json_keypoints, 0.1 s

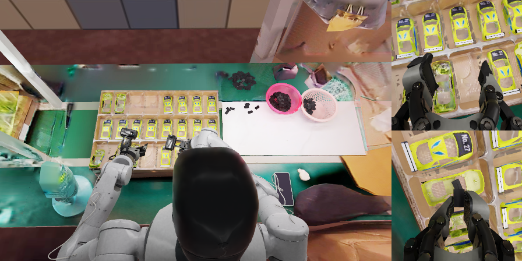R 405 74 133, 14 45 -88, 97 -26 3, 15. L 426 279 185, 73 -17 -67, -22 -98 0, 65. Camera 29 29 1281, 39 -2 -92, -3 -100 1
{"right": {"points": [388.1, 19.6, 238.6, 388.6, 78.4, 132.5, 422.1, 69.5, 133.4]}, "left": {"points": [338.3, 299.3, 264.9, 416.2, 238.2, 185.0, 434.9, 320.8, 184.9]}}

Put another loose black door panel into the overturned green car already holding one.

{"right": {"points": [385.0, 41.4, 231.2, 389.8, 90.7, 121.4, 409.3, 86.4, 122.1]}, "left": {"points": [338.3, 299.3, 265.0, 416.3, 238.7, 185.1, 434.8, 320.2, 185.0]}}
